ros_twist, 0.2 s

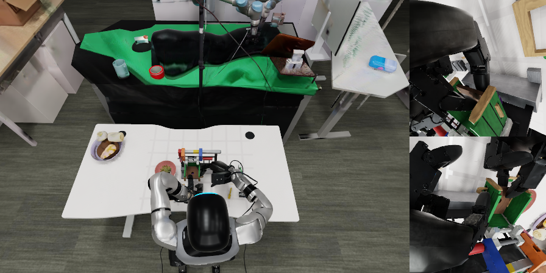R 294 -24 121, -35 57 -74, 76 64 14, 61, tips -10 50 129, -4 123 127, -44 50 62. L 321 57 107, 100 -9 2, -2 1 100, 15, tips -14 -76 124, -12 -100 123, -52 -47 58. Camera -146 11 1138, 57 -3 -82, -7 -100 -1

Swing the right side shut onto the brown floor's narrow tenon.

right_twist: {linear: {x: -0.002, y: -0.065, z: 0.003}, angular: {x: -0.01, y: 0.00, z: 0.01}}
right_gripper: {position: 0.068}
right_thumb: {thumb_x: 0.000, thumb_y: 0.000, thumb_z: 0.000}
right_index: {index_x: 0.000, index_y: 0.000, index_z: 0.000}
right_middle: {middle_x: 0.000, middle_y: 0.000, middle_z: 0.000}
left_twist: {linear: {x: -0.054, y: 0.007, z: -0.003}, angular: {x: 0.00, y: 0.00, z: 0.00}}
left_gripper: {position: 0.021}
left_thumb: {thumb_x: 0.000, thumb_y: 0.000, thumb_z: 0.000}
left_index: {index_x: 0.000, index_y: 0.000, index_z: 0.000}
left_middle: {middle_x: 0.000, middle_y: 0.000, middle_z: 0.000}
